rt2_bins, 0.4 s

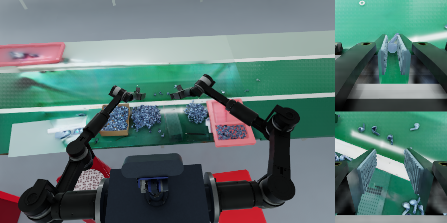R 682 -120 126, 59 23 -77, 37 -93 0, 37. L 780 117 21, 65 -12 -75, -19 -98 -1, 12. Camera -136 -35 1152, 56 -2 -83, -6 -100 -1

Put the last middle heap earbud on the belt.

0 128 128 128 128 128 128 136 115 131 146 128 128 128 168
